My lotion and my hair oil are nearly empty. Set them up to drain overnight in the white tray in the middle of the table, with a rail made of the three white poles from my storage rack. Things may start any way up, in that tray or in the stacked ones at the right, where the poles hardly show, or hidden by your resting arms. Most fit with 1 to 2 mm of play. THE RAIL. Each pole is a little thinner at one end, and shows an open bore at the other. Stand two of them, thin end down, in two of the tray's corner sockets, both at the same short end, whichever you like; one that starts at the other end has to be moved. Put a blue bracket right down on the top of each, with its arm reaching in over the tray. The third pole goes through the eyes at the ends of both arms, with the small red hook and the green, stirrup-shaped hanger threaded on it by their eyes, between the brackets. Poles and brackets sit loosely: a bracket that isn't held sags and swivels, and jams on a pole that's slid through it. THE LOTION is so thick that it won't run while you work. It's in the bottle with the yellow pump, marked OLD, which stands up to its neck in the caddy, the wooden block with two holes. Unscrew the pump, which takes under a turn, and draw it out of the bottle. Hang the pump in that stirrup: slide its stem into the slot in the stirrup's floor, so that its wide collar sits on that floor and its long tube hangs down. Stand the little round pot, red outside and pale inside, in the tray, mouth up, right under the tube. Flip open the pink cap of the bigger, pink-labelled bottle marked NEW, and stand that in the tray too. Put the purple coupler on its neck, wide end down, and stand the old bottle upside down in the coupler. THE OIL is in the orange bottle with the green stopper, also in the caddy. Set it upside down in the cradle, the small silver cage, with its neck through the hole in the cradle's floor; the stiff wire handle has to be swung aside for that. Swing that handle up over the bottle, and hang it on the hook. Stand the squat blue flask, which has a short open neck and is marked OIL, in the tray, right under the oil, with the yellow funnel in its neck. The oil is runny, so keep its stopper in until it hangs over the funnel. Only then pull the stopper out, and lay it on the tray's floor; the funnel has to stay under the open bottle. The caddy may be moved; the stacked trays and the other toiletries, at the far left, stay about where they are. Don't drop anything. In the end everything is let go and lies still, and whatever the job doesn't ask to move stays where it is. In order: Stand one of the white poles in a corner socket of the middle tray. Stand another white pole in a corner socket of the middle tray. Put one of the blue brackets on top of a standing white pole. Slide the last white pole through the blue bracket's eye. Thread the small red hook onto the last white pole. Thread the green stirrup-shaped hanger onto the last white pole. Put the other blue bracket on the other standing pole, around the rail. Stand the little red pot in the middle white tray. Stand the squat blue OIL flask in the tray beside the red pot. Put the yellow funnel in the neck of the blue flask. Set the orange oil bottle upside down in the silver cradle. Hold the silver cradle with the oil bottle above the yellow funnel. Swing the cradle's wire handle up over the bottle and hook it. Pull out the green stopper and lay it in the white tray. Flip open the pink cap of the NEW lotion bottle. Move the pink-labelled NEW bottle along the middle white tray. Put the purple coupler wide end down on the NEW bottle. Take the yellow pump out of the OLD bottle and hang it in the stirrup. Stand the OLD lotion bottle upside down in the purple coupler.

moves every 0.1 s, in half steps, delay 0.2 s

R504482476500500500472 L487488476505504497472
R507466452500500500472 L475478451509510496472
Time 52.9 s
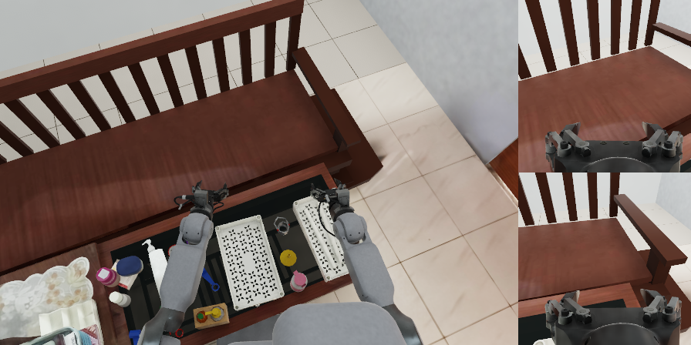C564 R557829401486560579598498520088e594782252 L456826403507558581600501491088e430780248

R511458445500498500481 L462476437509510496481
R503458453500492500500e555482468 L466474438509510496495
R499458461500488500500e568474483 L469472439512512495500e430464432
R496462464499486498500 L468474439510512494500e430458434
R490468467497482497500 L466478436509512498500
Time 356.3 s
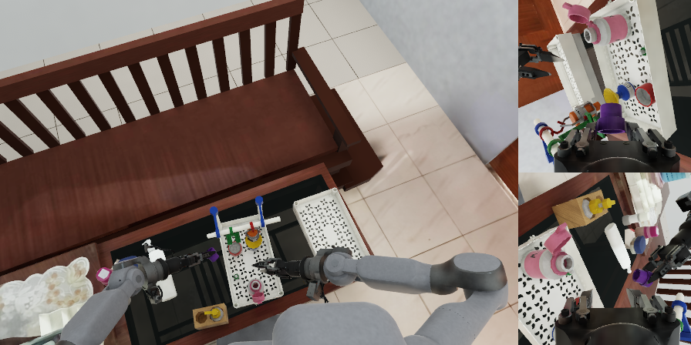C564 R494819317418555517447417514049e630729287 L460823329577549540443581511039e380728230

R506480510529486515500 L537450484479502474490
R504478507527486515500 L545452486481502477490
R504476509529486515500 L549458491482500479490e498494518
R506484510524488512500 L553472501491500487490e501500523
R507492506515492508500 L545488509
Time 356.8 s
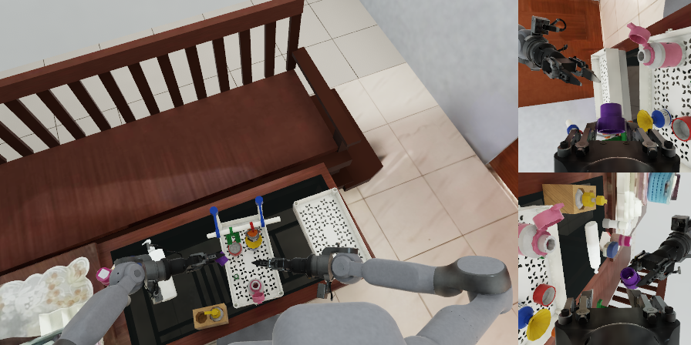C564 R493810319408536516462409483049e632728286 L471810323588537530464593493039e380728231

R503494503511494505500 L542490514501500496490
R502496500509494504500 L536490513
R501496502507496504500 L526494512
R501498502505498503500 L520492511e500498518
L512494509e497492520
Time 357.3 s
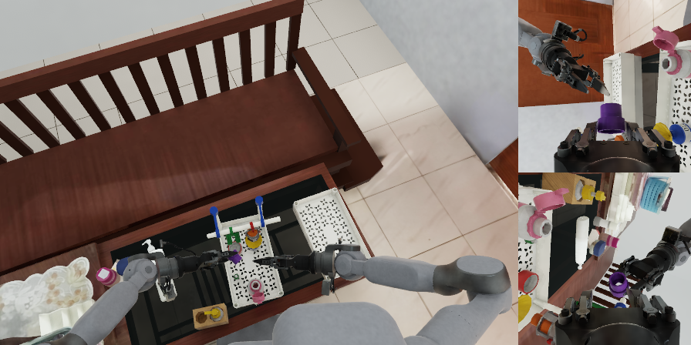C564 R494807320405527514470410469049e632729286 L482808324590534529467594490039e381730235

R502496500507496504500 L505496505
R501490502513492507500 L499496506
R501492504513492507500 L499496506
R501492504513494507500 L499496506
R501492504511496505500 L499496506
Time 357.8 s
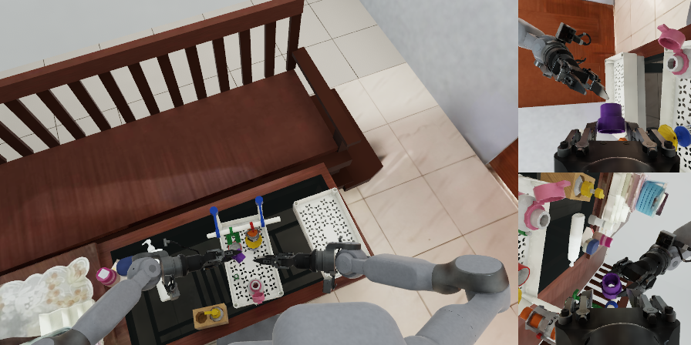C564 R494804321403522512476411461049e631729286 L484808324590534529468594490039e381729237

L499498504e497490512
Le497490512
hold
hold
hold
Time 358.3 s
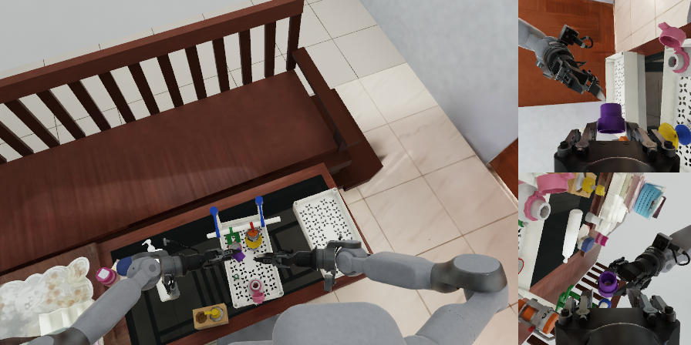C564 R494803321402518511479413455049e631730287 L484807325590534529468594491039e380728238

hold
hold
hold
hold
hold
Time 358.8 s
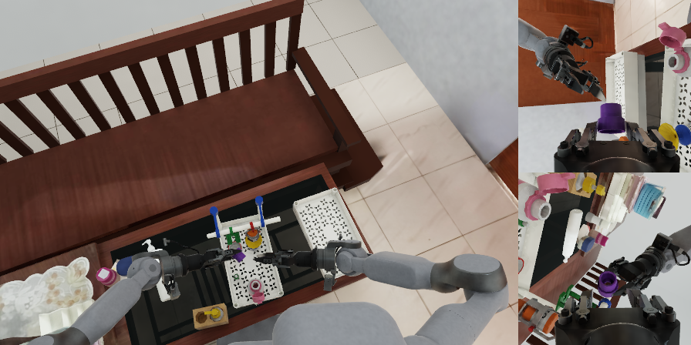C564 R494803321402518510479413455049e630730287 L484807325590533529468594491039e380728238

R480506499
R463510501
R465508500
R476506505498502500500
R479508503
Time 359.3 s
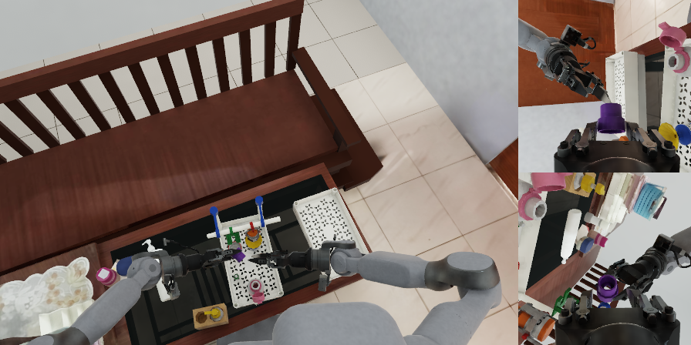C564 R489804321402518510479413454049e628732289 L484807325590533529468594491039e380728238

R477506501
R483506502
R487504503
R489504503
R487504503
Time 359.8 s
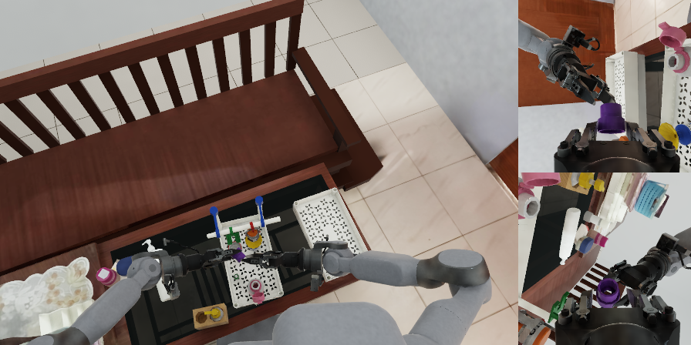C564 R483805321402518510479413455049e624734291 L484807325590533529468594491039e380728238

R487504503
R491504502
R497504503500502500460
R500502502500502500460
R500502500500502500464
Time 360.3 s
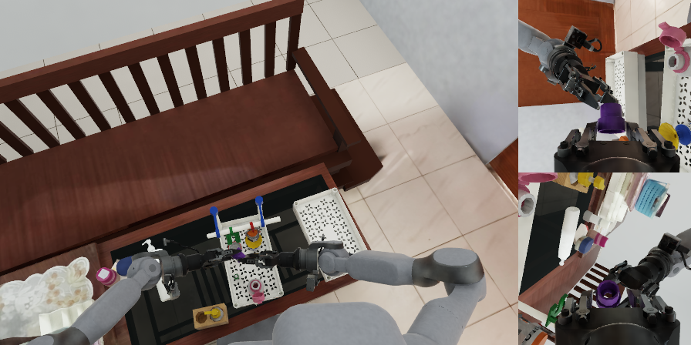C564 R481806322402518511479413455043e622736292 L484807325590533529468594491039e380728238

R500500500500500500470
R500500500498500500470
R500500500498500500471
hold
hold
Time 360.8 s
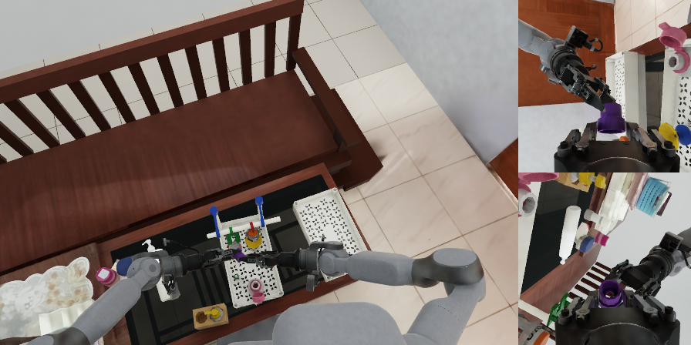C564 R481806322402518511479413455031e622736292 L484807325590533529468594491039e380728238

hold
hold
L500500500498500500514
L500500500498500500514
L500500500500500500512
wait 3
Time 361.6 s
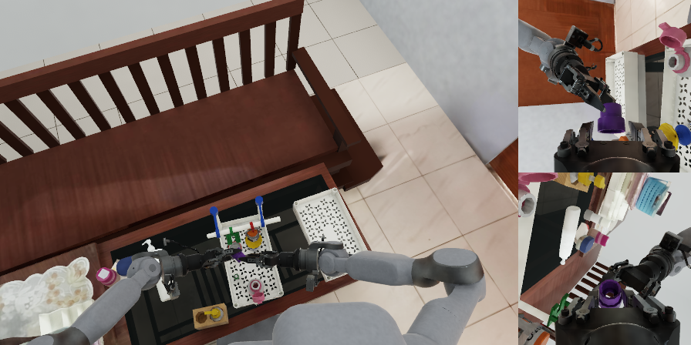C564 R481806322402518511479413456031e622736292 L484807325590534529468594490051e380727238

hold
L477492492
L454482485
L437482481
L435480478
L450488484
R503508495487504493490 L475498492
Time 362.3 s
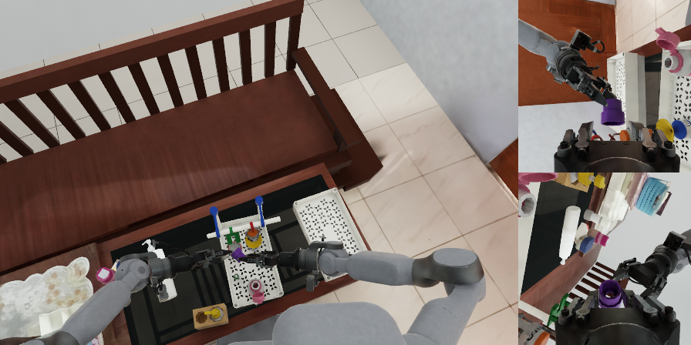C564 R481806322402518511479413456031e623736292 L475803322590533529469595491051e379722235

R507516489475506484490 L495502495
R508514483469506482490
R508512485469506482490
R508514485469506482490 Le498490510
R505512487469506484490 Le498490510
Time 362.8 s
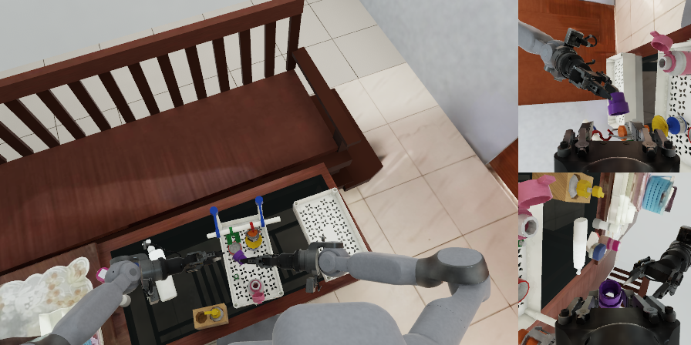C564 R482810320406531511467410473031e624733292 L471802321590533529468594491051e378718234

R505512487469508484490
R507512487471508483490
R508512485471506483490
R507512487469506482490
R505512489469506482490
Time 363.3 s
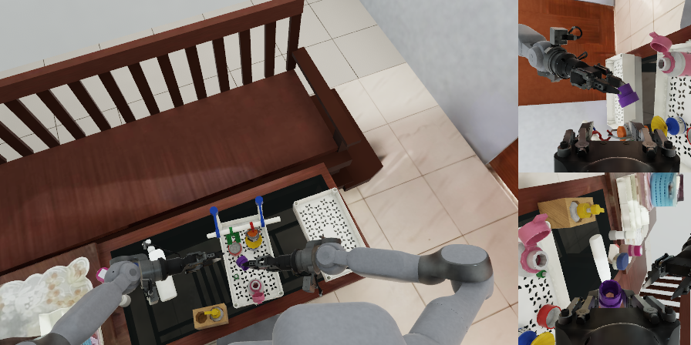C564 R485816316414551505449414505031e624730294 L470802321590534529468594490051e377717235

R503512488471506483490
R505514487471506483490
R507516489469506482490e485504511
R506516491469506482490e483506512
R504516491471508485490
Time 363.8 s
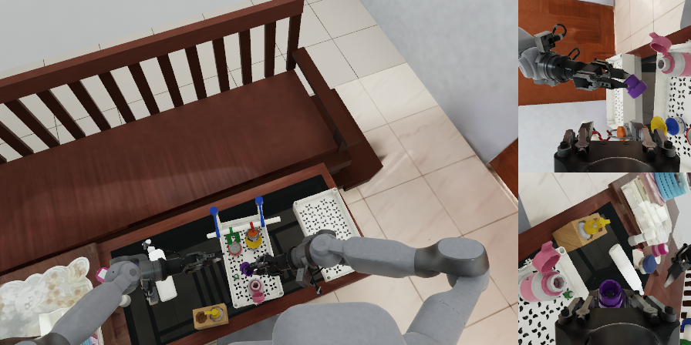C564 R487820313424564495437428529031e621728297 L470802321590534529468594490051e377716235

R507516489471508483490 Le500492510
R508516492469508482490 Le500492510
R506514493469506482490
R508518494472508481490
R507518496472508481490
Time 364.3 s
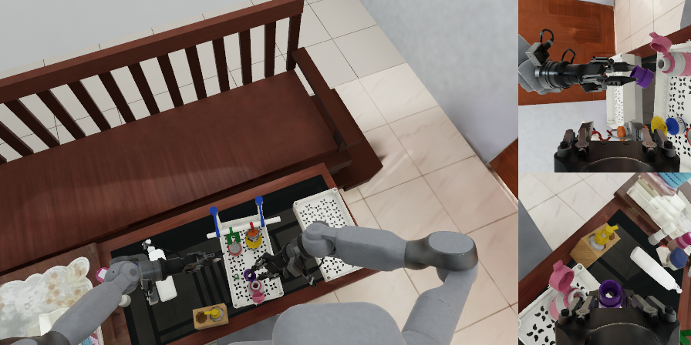C564 R490824309434572479430451552031e616729301 L470802321590533529468594490051e377715236

R508518492469508482490
R504510501484504490490
R504510501486504490490
R504510493480506489490
R503512497482506489490
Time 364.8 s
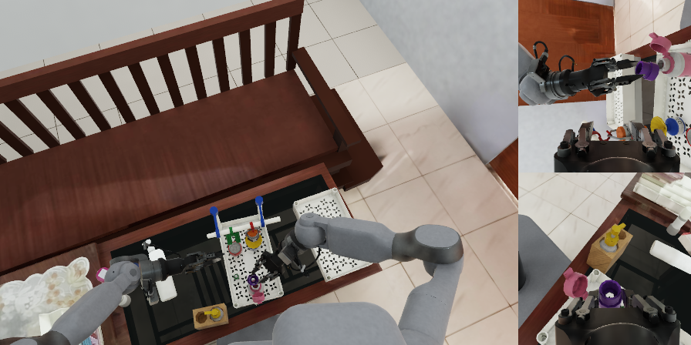C564 R492828306443575465427475564031e609730306 L470802321590534529468594490051e377715236

R505514495482504489490
R504512493480504489490
R504514493480506489490
R503510497487504493490 Le500492510
R500506498495502497490 Le500492510
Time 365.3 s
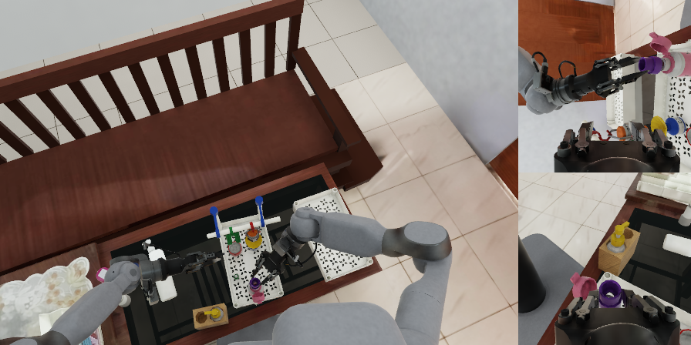C564 R493830304449573454429494570031e604732308 L470802321590534529468594490051e377715236

hold
hold
hold
hold
hold
